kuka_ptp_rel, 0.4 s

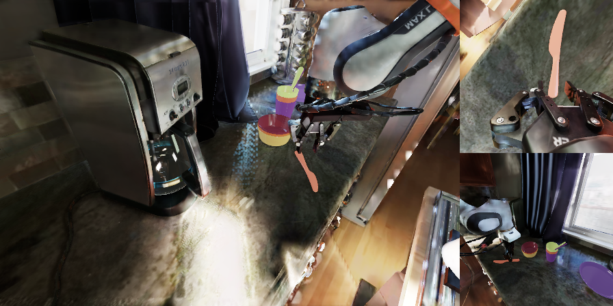R joints -1 -5 1 -150 -2 146 46, 433 0 45, 0 -2 -100, 70 71 -1, 45. Camera 258 541 428, 52 -60 -61, -75 -67 1

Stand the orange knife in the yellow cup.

PTP_REL {A1 0.02, A2 0.14, A3 0.04, A4 -0.06, A5 -0.12, A6 0.18, A7 0.17}
GRIP(44.5)
